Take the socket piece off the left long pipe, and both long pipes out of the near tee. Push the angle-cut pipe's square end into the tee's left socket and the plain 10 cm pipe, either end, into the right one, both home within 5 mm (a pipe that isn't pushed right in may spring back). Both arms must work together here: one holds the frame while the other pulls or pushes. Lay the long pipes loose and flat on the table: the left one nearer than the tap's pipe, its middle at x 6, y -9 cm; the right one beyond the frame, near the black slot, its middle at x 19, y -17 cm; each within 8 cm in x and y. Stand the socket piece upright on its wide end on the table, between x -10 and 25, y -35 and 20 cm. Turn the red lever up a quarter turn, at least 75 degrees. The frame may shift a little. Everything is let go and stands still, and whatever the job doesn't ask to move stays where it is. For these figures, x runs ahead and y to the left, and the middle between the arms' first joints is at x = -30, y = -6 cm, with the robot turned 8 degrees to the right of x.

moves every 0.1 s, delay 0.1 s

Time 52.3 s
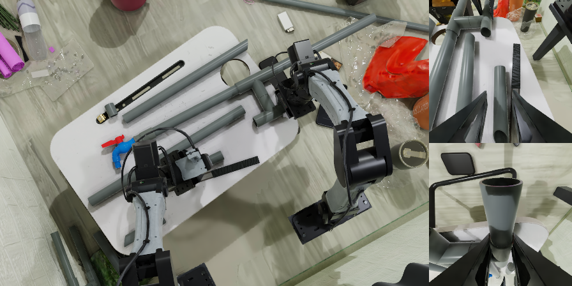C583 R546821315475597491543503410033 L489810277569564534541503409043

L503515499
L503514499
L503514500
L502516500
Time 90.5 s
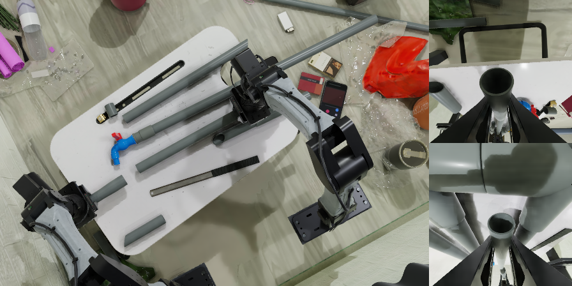C583 R515817311469595492546507411026 L418810251512599511446497584026

hold
hold
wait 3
R497500501 L500498500500502504490
R495500502498501499490 L499495500499504507490
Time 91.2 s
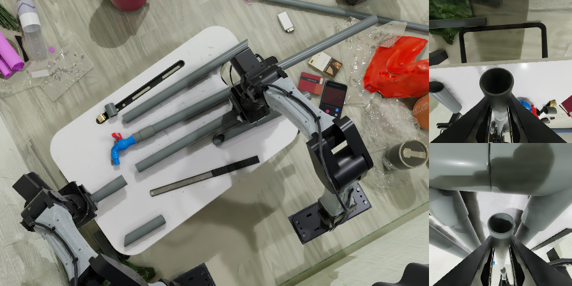C583 R514816311469595493546508412026 L418810251512599511446497584026

R493501502497501499490 L499491500499507514490
R493505500495501498490 L500488500498510519490
R495512496492501497490 L503487500497512522490
R495516494491502496490 L504490498495513522490
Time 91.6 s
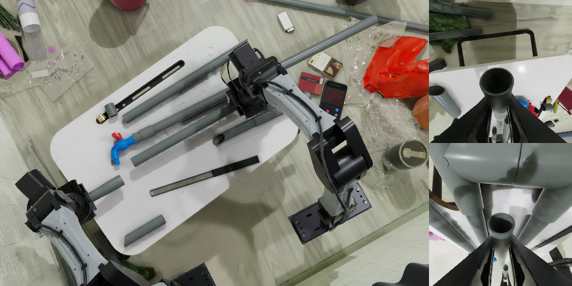C583 R512813315467594495546512412026 L416806253498599512452489587026

R496518493492502497490 L502491497494512522490
R497518493493502497490 L501491498494512523490
R498519492493502497490 L501490500494512523490
R498520492494501497490 L501488500493512523490
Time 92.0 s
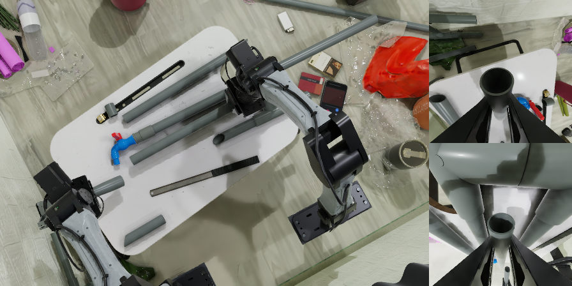C583 R511815315468595493545508411026 L416799255473596512470480593026

R498520492494501498490 L499489501493512524490
R498521492495501498490 L498489501493512524490
R499520491494501498490 L498491501493511524490
R501519489493501497490 L498491501493511525490
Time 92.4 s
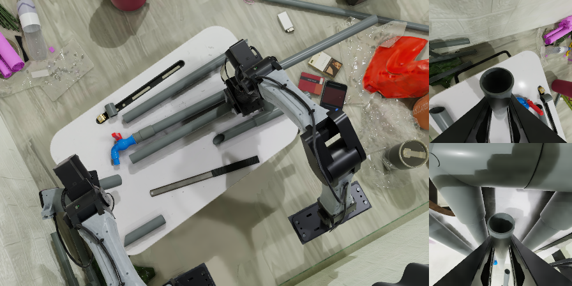C583 R511816316468594493545509411026 L416794258455588515486477596026

R502518488493501497490 L498493501493511525490
R502517488494501497490 L499493501492511525490
R501516488494501497490 L499495502492511525490
R502516488494501497490 L499496502492511525490
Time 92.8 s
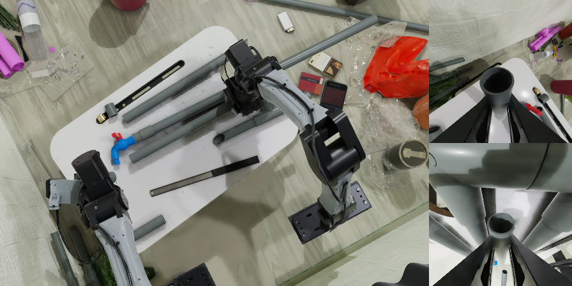C583 R511817316468594493545508411026 L415790263436574521504476597026

R502515489494501497490 L498499502491511525490
R501511491496500498490 L499500502491511525490
R500505494 L500502502490511525490
R500502497 L501504502489511525490
